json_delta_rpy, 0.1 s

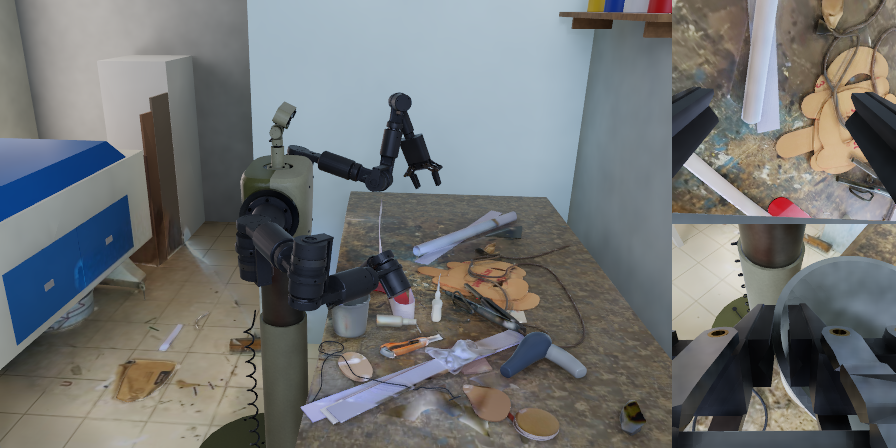R 240 -233 105, -38 62 -68, 80 59 9, 8. L 553 409 263, 38 0 -92, 76 -57 31, 78. Base. Camera 339 -1721 887, -6 94 -34, 100 6 0

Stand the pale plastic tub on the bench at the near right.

{"right": {"grip": 0.33}}
